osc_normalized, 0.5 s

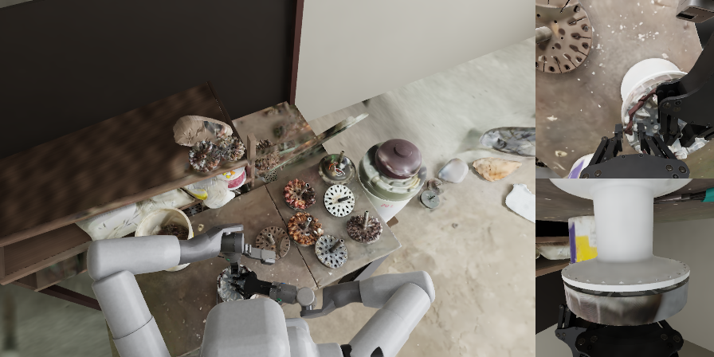R 271 75 139, 33 91 -24, -94 34 0, 15. L 328 64 130, 0 0 -100, -99 11 0, 20. Camera 19 -29 1276, 50 -3 -87, -9 -100 -1

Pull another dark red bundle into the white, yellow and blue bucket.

[0.000, 0.000, 0.000, 0.000, 0.000, 0.000, 1.00, 0.001, 0.002, 0.008, -0.003, -0.008, -0.015, 1.00]
